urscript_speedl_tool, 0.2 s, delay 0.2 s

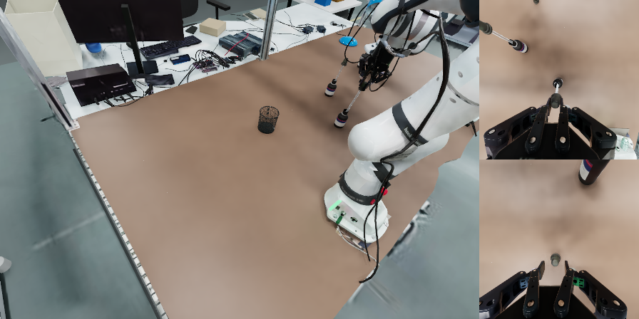R 789 706 1236, 0 100 0, -65 0 76, 47. L 564 511 881, -6 100 4, 65 7 -76, 21. Camera 755, 6 76 65, 100 -8 0

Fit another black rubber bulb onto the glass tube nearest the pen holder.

speedl(in_tool([-0.002, 0.001, 0.020, 0.00, 0.00, 0.00]), a=5) # right
rq_move(117) # right
speedl(in_tool([-0.003, -0.001, 0.005, 0.00, 0.00, 0.00]), a=5) # left
rq_move(255) # left
